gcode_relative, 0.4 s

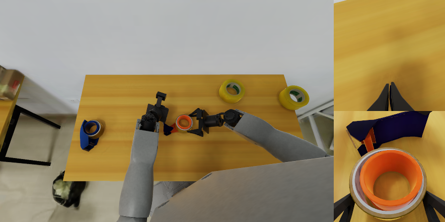R 350 -205 38, 47 70 -54, 81 -58 -5, 84. L 493 -120 62, 45 -54 -71, -77 -64 0, 3. Base. Head -29 68. Camera 184 24 852, 33 -18 -93, -50 -87 0

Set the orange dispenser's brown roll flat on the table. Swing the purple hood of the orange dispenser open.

T1 G91 G1 X-0.2 Y1.2 Z30.1 A0.2 B-0.1 C0.3 S71.9
T2 G91 G1 X-0.1 Y-1.6 Z0.0 A0.0 B0.1 C0.0 S0.0
